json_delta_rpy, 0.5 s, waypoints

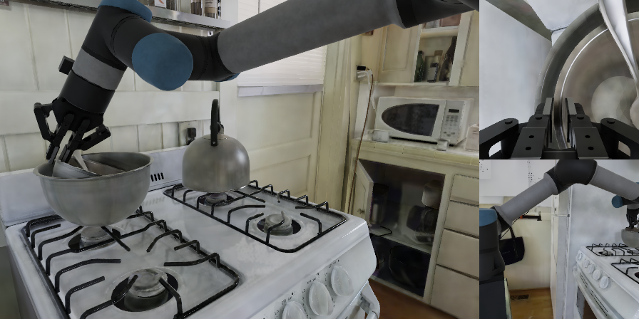R 943 51 195, 46 24 -85, -35 -84 -42, 10. Camera 392 366 315, 47 -85 -23, -88 -48 0

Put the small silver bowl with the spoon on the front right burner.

{"arm": {"position": {"x": -4.3, "y": -5.5, "z": 49.2}, "rotation": {"roll": 1.6, "pitch": -1.4, "yaw": 0.0}, "grip": 0.00}}
